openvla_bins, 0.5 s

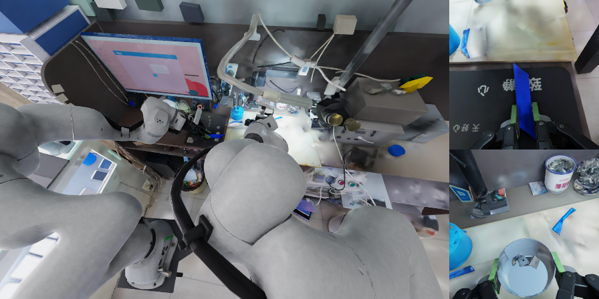R 194 -152 822, 27 -37 89, 95 27 -18, 69. L -94 -84 846, 75 36 55, -8 88 -46, 21. Camera 724, -3 -47 -88

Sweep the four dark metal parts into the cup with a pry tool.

147 88 150 139 131 125 86 128 128 129 128 128 128 1
